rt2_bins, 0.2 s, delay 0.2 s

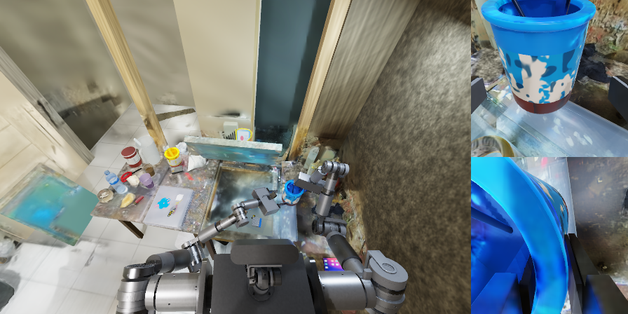R 520 -316 225, 15 13 -98, -34 -92 -18, 14. L 485 -184 225, 39 -84 -37, -91 -42 -1, 80. Camera -93 53 1243, 66 2 -75, -1 -100 -3

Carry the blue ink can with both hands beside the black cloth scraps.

0 129 125 128 128 128 128 255 128 128 129 125 128 127 0
